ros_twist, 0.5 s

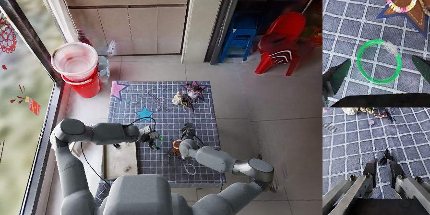R 552 -249 63, 69 -14 -71, -21 -98 0, 21. L 469 -50 12, 14 -48 -86, -96 -27 0, 99. Camera 4 -39 1291, 50 -3 -87, -1 -100 2

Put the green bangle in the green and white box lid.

right_twist: {linear: {x: 0.000, y: 0.000, z: 0.000}, angular: {x: 0.00, y: 0.00, z: 0.00}}
right_gripper: {position: 0.020}
left_twist: {linear: {x: -0.002, y: -0.002, z: 0.000}, angular: {x: 0.00, y: 0.02, z: -0.02}}
left_gripper: {position: 0.031}
